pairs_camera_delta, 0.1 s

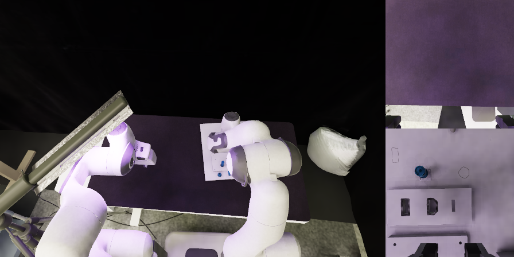R 194 103 1305, 4 57 82, 100 -6 -1, 23. L -253 157 1003, 1 56 83, 100 5 -5, 78. Camera 1215, -3 -56 -83

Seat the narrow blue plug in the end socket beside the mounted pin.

R: position x=+24 y=+42 z=-38 rotation rx=+0.4 ry=-1.1 rz=-0.6 grip=+1
